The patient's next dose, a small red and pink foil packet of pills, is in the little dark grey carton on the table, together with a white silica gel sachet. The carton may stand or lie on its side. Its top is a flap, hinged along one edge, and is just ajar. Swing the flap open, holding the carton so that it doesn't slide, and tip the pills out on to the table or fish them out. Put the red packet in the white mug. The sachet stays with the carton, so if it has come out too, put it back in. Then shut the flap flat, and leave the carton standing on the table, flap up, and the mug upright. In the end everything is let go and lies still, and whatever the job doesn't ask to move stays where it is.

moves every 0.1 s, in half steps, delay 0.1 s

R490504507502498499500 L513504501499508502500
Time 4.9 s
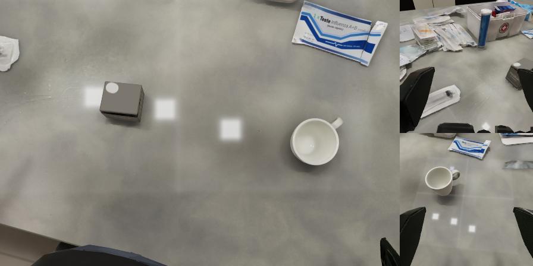C584 R564632236485558580599509512082e548628176 L434631274560525576579499438082e430641208

R477508513502494499500 L523510502499516504500
R450518529504488499485 L549520505498536509500
R430526540506484498485 L570526505497552511500e465480510
R409534553508478500479e482512497 L590538508494566514500e456474523
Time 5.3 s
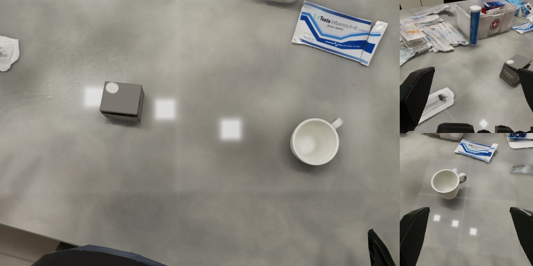C584 R559634239481556581598509517072e547630176 L440634274569528567570500429082e428641210

R398536558508476500485e496480472 L604546506494574514500
R380536561509470502480 L607558505494578514500
R372532563514470504486 L605572504494576516500
R366532554514472506483 L594576501492572515494e483486582
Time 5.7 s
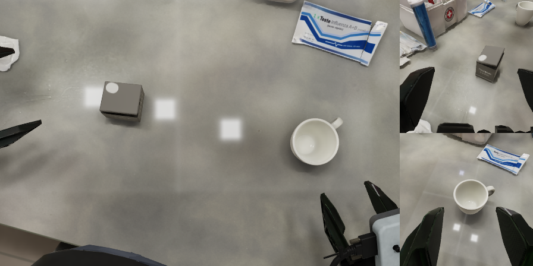C584 R544641250473554580596505529045e547628174 L457642276587537531532503405082e422638218

R361534545512476507488 L585574499492566515494e490482584
R358538534510478506484e536504554 L562558497493548510500
R354538526508480506489 L546540495495534505500
R356544513505480505485 L520522497497518505500
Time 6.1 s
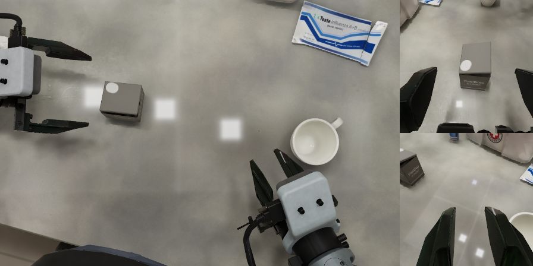C584 R521648258461548579590504543024e553626180 L471653276590544497497500400077e421636231

R360548504504480501489 L508508498501508504500e485478514
R372550496503482497490 Le477474506
R382542494505482496494 L502492501
R412532489503484497492 L505492505
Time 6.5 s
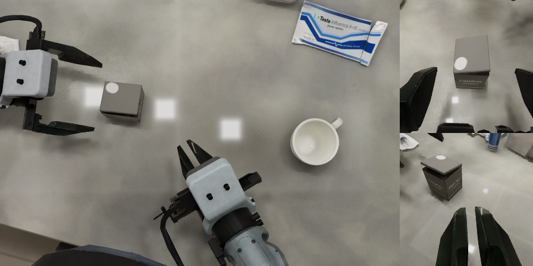C584 R498655261452544576586503552006e547637191 L472656275588547491491499400077e420634234

R435520489504488499500 L502492506
R462504492504494501500 L500494506e488484508
R478494496 L499494504e487484506
R489490499
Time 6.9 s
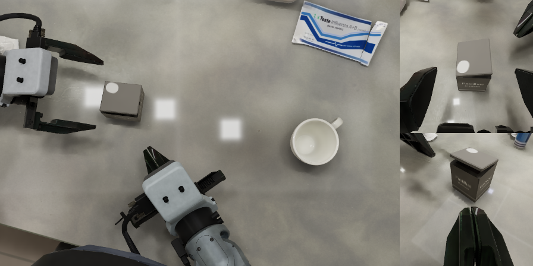C584 R488660260449545574583501556000e543640195 L473655276588547492491500400077e419633235

R492490500
R492488500
R494490500
R496492499
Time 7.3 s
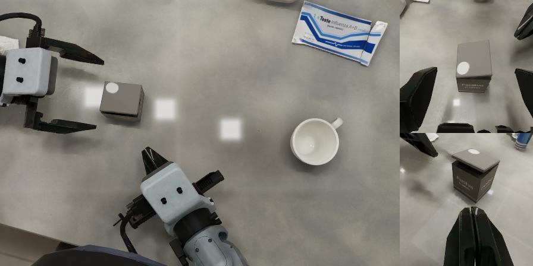C584 R488660260449544574582501557000e543640195 L473655276588546492491500400077e419632235

R498496501
hold
hold
hold
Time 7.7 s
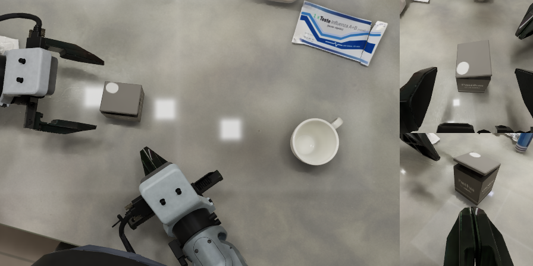C584 R487659260448543574582501557000e543640195 L473655276588546492491500400077e419632235

hold
L502508499498500492500
L506516500498502486500
L518530499497502474495
L527542499497504468495
L528550496498504469493e541532513
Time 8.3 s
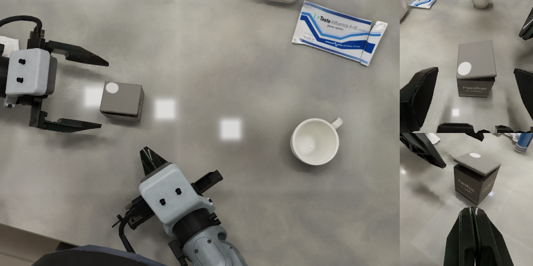C584 R487659260448543574582501557000e543640195 L475658276593536491491499400073e422636235

L528554494497504476495e538524518
L523540492497502482494
L518530491499502488495
L510516493
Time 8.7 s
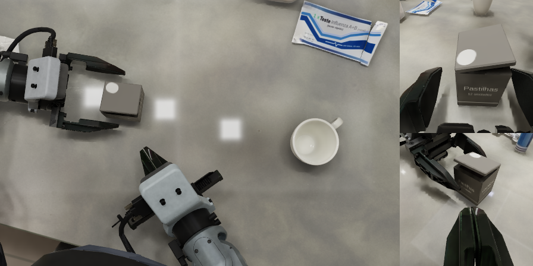C584 R487659260448543574582501557000e543640195 L479666276597522491490499400066e428640237

L509506495
L507502496500504500468e494492508
L507500496500504500468e492492508
L506498498499502498482
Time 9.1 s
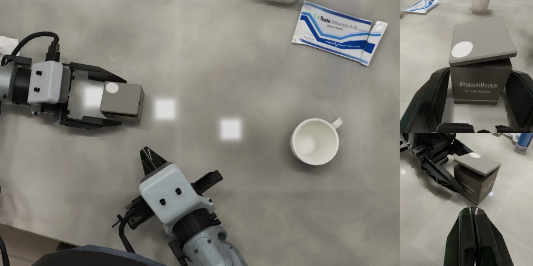C584 R487659260448543574582501557000e543640195 L479668275597521489489499401046e429641238

L508498498499502498491
L502500499500500500491
L502500499500500500491
hold
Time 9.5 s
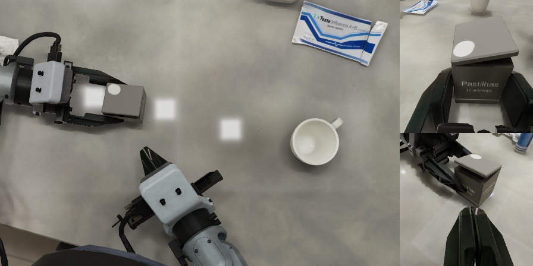C584 R487659260448543574582501557000e543640195 L480668275597521489489499401041e429640238

hold
hold
hold
R494502508
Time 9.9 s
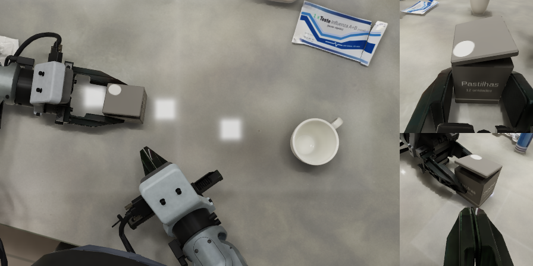C584 R487659260448543574582501557000e542640195 L480668275597521489489499401042e429640238

R490504517
R483514534
R479522545495502497500
R480522547495504497500
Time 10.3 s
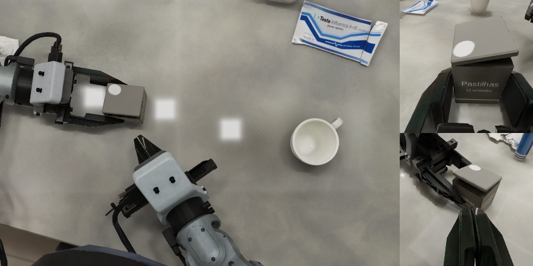C584 R485658265448541575582500557000e540642199 L480668275597521489489499401042e429640238

R486522539495502497500
R492516525
R497508518
R501498510
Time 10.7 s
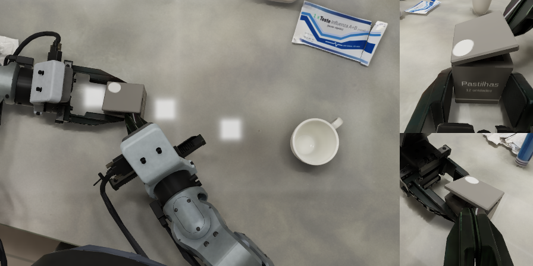C584 R482660272449542576583500556000e536644205 L480668275597521490490499400042e429640238

R502490508
R502480514
R502472520
R504474530
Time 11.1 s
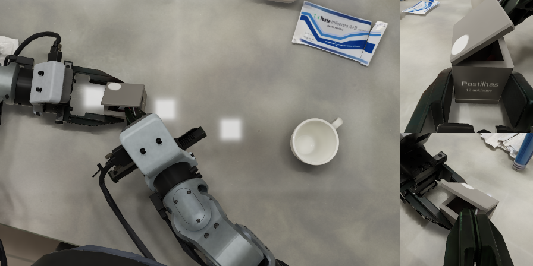C584 R482657274450542575583500556000e535644209 L480667275597521489489499401042e429640238

R506478536
R507490540
R509500539
R507506531
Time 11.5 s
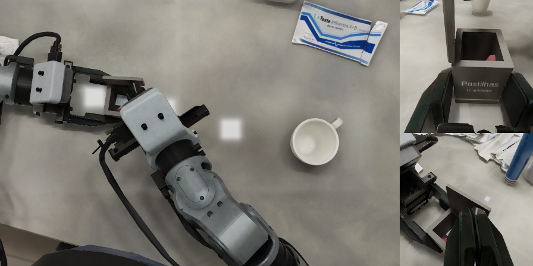C584 R483653280450542576583499556000e534643215 L480667275597521489489499401042e429640238

R505506526
R502504514
R502502508
R501500504
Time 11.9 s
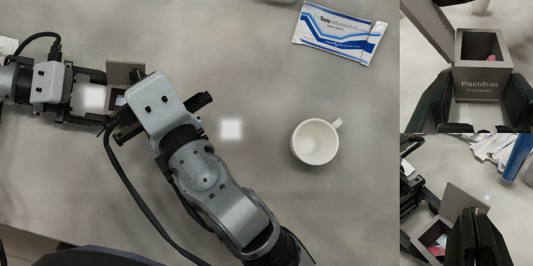C584 R484654284450543575583500555000e533642217 L480667275597521489489499401042e429640238

hold
hold
hold
hold
hold
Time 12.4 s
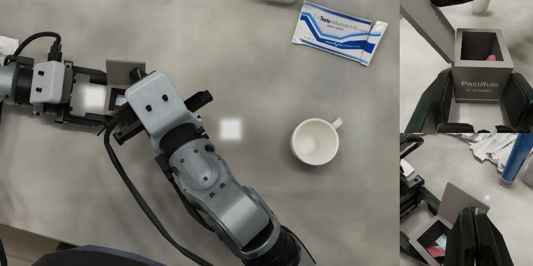C584 R484654284450543575583500555000e533642217 L480667275597521489489499401042e429640238

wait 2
R505494495
R511490489
R526482474499498498514 L502488501508502500490
R537482463498496499506 L506478500516504500490
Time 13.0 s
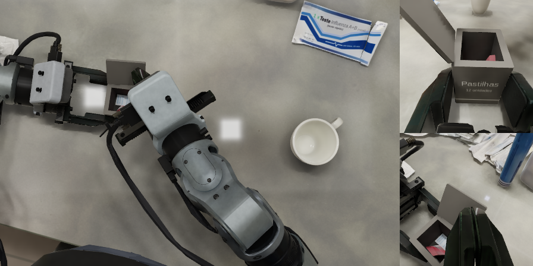C584 R485653283450543575583500556002e535642217 L480667275597521489489500401042e429640239

R550484455495488497500 L513468503539510497490
R557488453495480495500 L520462505557514496490e491488511
R566498454494470493509 L529468506576518495490e505494519
R567504456492464494510 L538478502586524495490
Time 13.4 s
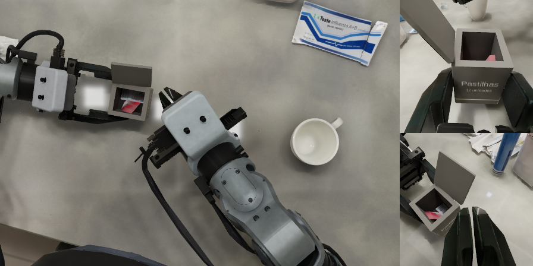C584 R495651276445547569578499562004e544638212 L483662276597522488483524404042e429639239

R568504460493462496513 L542490503590524494490
R570506462493462496508 L538498504593522497490
R573508465493464496511 L537502504593522497490
R576508468496464493508 L538504504593524497490
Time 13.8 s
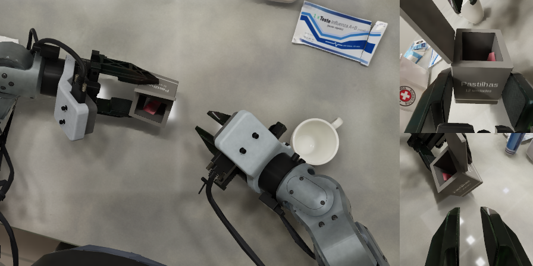C584 R507653268432553551561501579020e558628205 L491660276596525488473571435042e434640244

R575508471496466493510 L540506503590524495490
R573508473497468490506 L540510501589524498490
R559508479498478492505 L535514500587524500490
R546506487498486492500 L535516500588524502490
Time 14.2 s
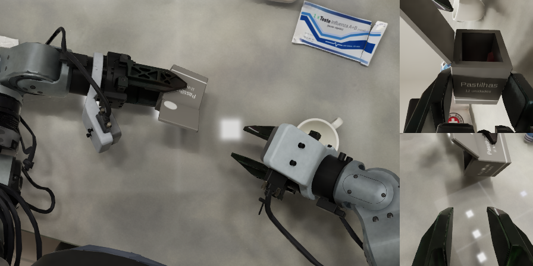C584 R518654262424556533542503591031e563621201 L499660277596526489473595486042e442641249

R528504494499494496500 L529508508579520501490
R518502499 L528502505570518499490
R513500503 L519500501556516499490
R513500503 L514494498546516495490e468484505
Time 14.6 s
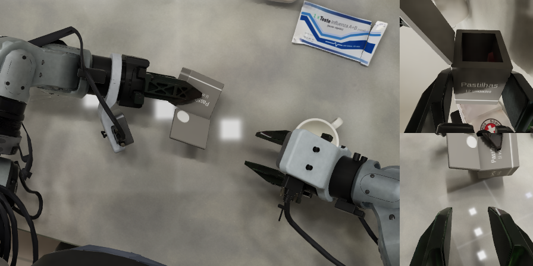C584 R521655260423557529537503593033e563620201 L504661279595531492473591533042e441640249

R513500503 L508494498540514495490e467480509
R514502504 L507492496536514494490
R509502504 L511488495531514491490
R506502500 L506494498528512496490
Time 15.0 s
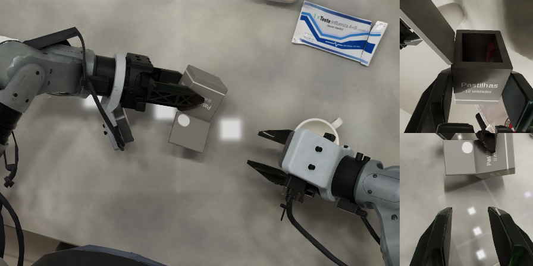C584 R522655261424558529538503593033e563620201 L504661279594532491478580556042e436638250

L504494499522508496490
L504492499517506495490
L504492501510502497490
L502496501
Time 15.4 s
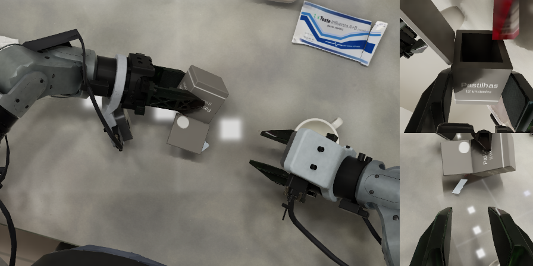C584 R523655261424558530538503592033e563620200 L505661278594531491482573566042e433636250

L502496501
L501494502
L501494502
L501496502
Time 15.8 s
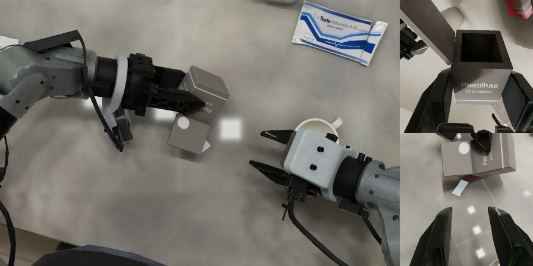C584 R523655261424558530538503592033e563620200 L505661278594531491482572567042e433636250

hold
hold
L496498499489498499490
L491498498479494500490
L478498494454486498490
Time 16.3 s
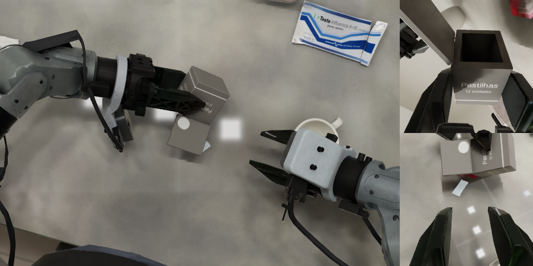C584 R523655261424558530538503592033e563620201 L505660278595531490482575564042e433635250

L468498490435478497490e479490493
R495500504502492493500 L460498484416474497490e475492486
R491502505503484489500 L459496480405472495490
R479506508507468479500 L460494476400470493490
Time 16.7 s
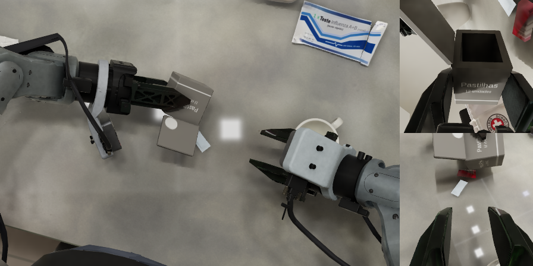C584 R523654261425559529536500593033e563620202 L499661276596528492475593528042e430634249

R472510510506456471500 L455488481400468493490
R464514512510442462500 L454490484402468492490
R463518510511436457500 L456490483402468490490
R463524510510432454500 L459498480400468491490
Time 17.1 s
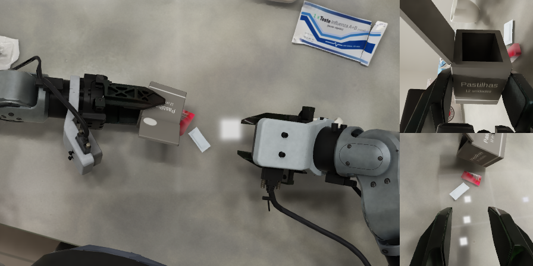C584 R517654264431571512506489599033e562619213 L491660272597523496478591466042e425634244

R466526512510432454500 L460502482398468493490
R466532514511432451500 L461508480398468493490
R469536515511432451500 L459516480398468493490
R469540517513432451500 L461524480405470493490e478488467
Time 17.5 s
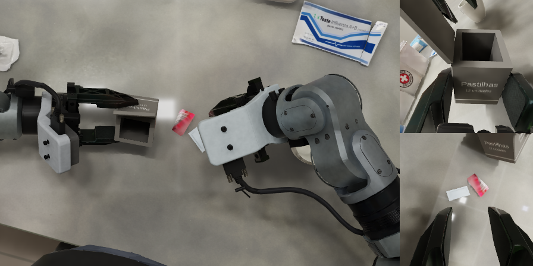C584 R509657267451587493461485591033e556617229 L483661269598520503491555417042e418629239

R472542520513432451500e436468576 L464530481411472494490e485494467
R476540519514436454500e435464566 L472526489434478496490
R480538518511442457500 L478520496453482496490
R487530512508458469500 L483520492471492500490
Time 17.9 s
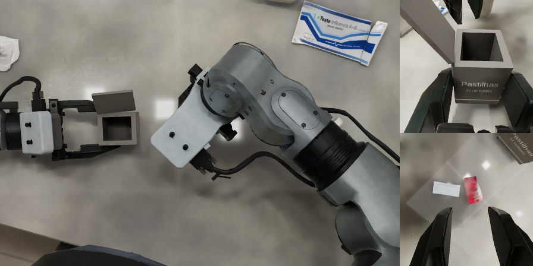C584 R502663271481597487424493565033e545613242 L478665267598520509507510401042e415627235

R493520512508470475500 L489518491482496501490
R503508510504486486500e480480516 L492512494492498502490
R500500508502492493500e489480511 L494510493
R501498504 L496508493
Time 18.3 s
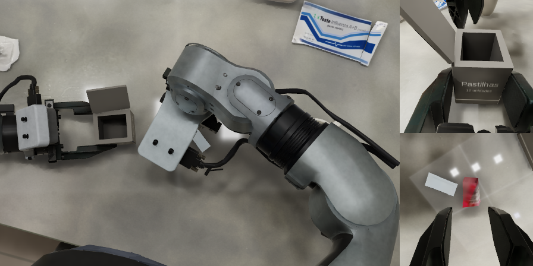C584 R501667272496599489414502551033e538611246 L477666267597520510510501401042e415627234

R496498501 L496508493
R495496504 L496508493
R495496504 L496508493
R497496503 L498506494
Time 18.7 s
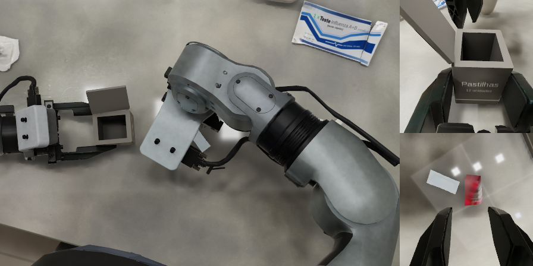C584 R501667272496599489414502551033e538610246 L476667266597521511511500401042e415627234

R497498503 L499502496
L499502496
hold
hold
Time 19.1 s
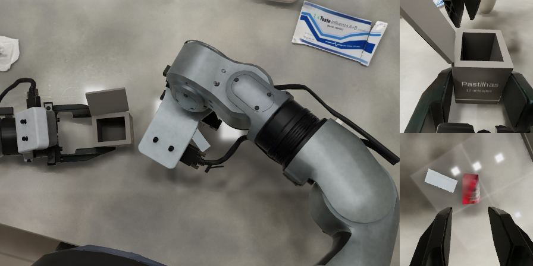C584 R501666273496599489414502551033e537610247 L476667266597521510511500401042e415627234

hold
R498506501
R498514499502498499500
R498528499502494499500
R498538501502492499500
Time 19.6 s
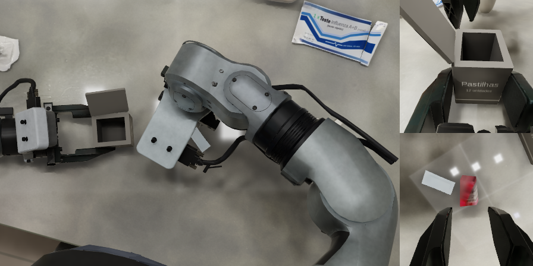C584 R500668273495599489413501550033e537610247 L476667266597521510511500401042e415627234

R500538500499494498496e485504504
R504532501e488500503
R508522500
R503516497
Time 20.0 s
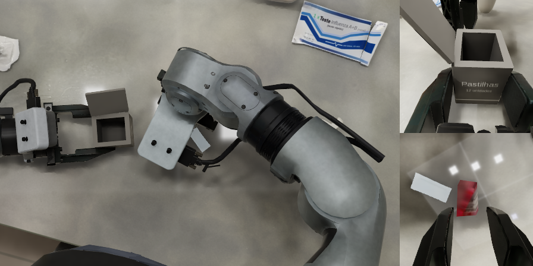C584 R500673273496599490412502547030e534611247 L476667266597521510511500401042e415627234

R503508497500500500481
R501506498500500500481
R503506497499500498490
R503506497499502498491
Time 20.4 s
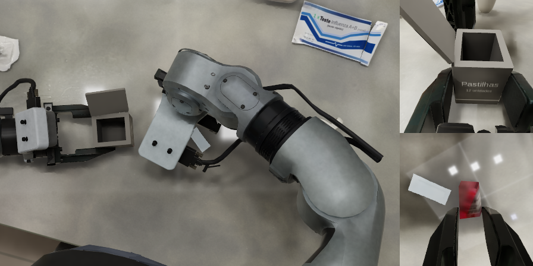C584 R500674273496599490412501547020e534611247 L476667266597521510511500401042e415627234

R503506497499502498491
R503504497
R503504497
R501504498
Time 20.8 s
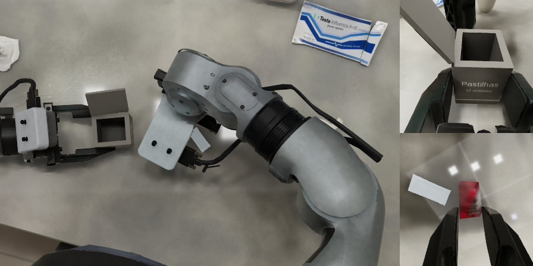C584 R499674273496599490412501547020e534611247 L476667266597521510511500401042e415627234

R501504498
R501504498
R501504498
R501504498
R501504498
R501504496
R501504496
R501504496
R501504498
R501504496
R501504498
R501494498
R503486497
R517462493498510501490
R528440494499520502490
R551418490500542506490
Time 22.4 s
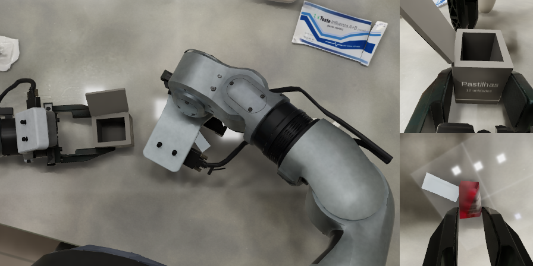C584 R503671272497599489414503551020e538610246 L476667266597521510511500401042e415627234

R565408486498554509490
R581414479498568509490e587438447
R586426474496572509490e577440435
R598448472496574509490
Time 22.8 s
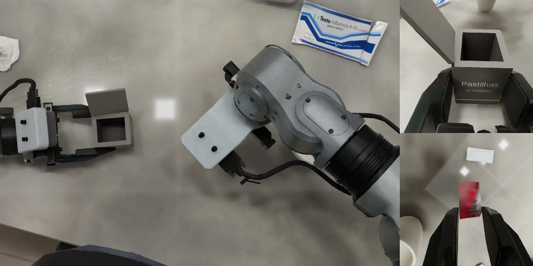C584 R519658269492599490438502578020e553602238 L476667266597521510511500401042e415627234

R601466474496570509490
R592480480500554508490
R583486485502540508490
R558492492504520505490
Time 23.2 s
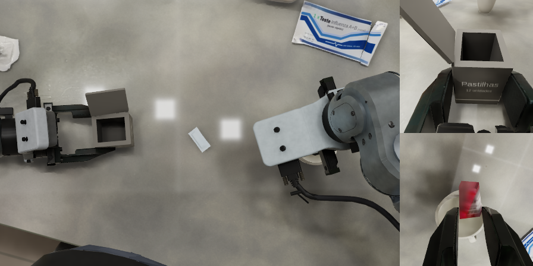C584 R538653263485599492474504597020e563596225 L476667266597521510511500401042e415627234

R539494499505508503490
R518494505
R508492506
R502492508
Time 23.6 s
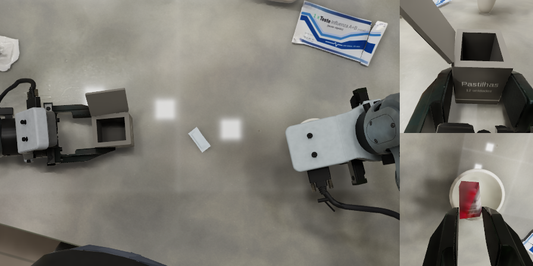C584 R545653262484598493480504598020e565595221 L476667266597521510511500401042e415627234

R502492508
R502492508
R502492508
R500494506
R499496504
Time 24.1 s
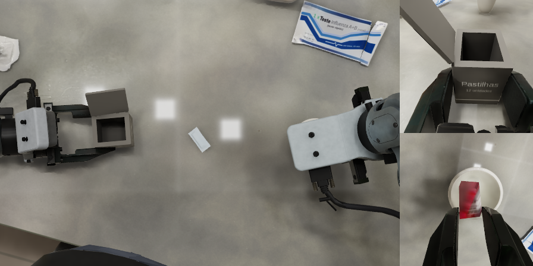C584 R545653262483598494480503598020e565595220 L476667266597521510511500401042e415627234

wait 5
R501506502
R499512504
R497526505
R497538503
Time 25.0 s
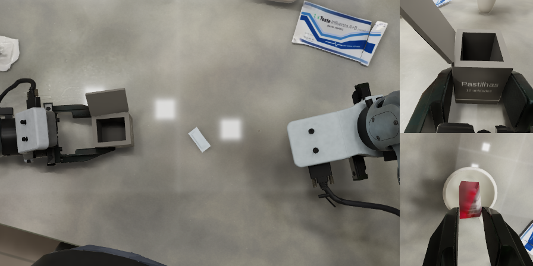C584 R545653264483598495481501598020e565595221 L476667266597521510511500401042e415627234

R500544500
R502542499
R503532497
R501524496
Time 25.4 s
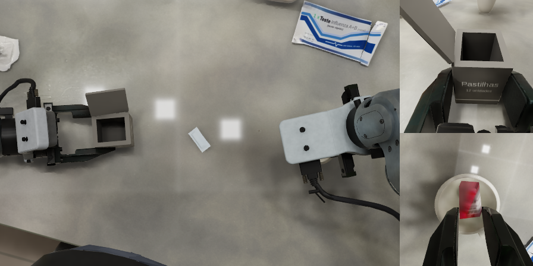C584 R544659264482598495481501598020e564598223 L476667266597521510511500401042e415627234

R503516495498498499514
R501510496498498499505
R503508495
R501506496
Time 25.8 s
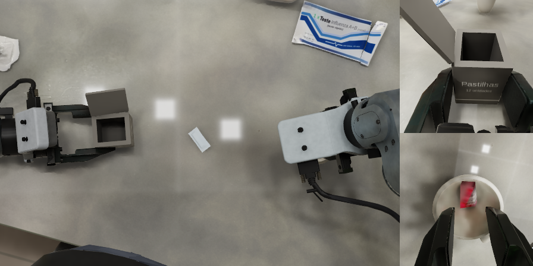C584 R544661264482598495481501598027e564599223 L476667266597521510511500401042e415627234

R501506496
R501506496
R501506496
R501504496
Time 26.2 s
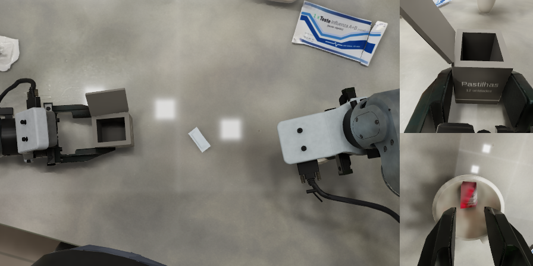C584 R544661264482598495481502598025e564599223 L476667266597521510511500401042e415627234

hold
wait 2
R502490499
R502480499
R496462501501504504500
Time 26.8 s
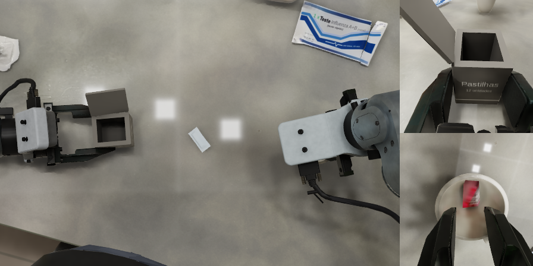C584 R545661264483598494481503598025e564599223 L476667266597521510511500401042e415627234

R487450504505510509500
R465454500508526523500
R446464499511538530500
R424482496516554541500
